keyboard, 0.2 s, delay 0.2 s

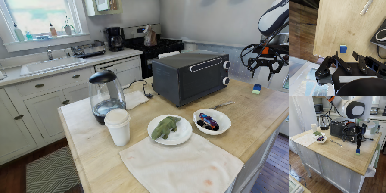R 576 325 721, 0 100 -1, -80 1 60, 64. Camera 413, -4 47 88, 100 8 0

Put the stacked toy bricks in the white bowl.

> d1 f21 w2 x1
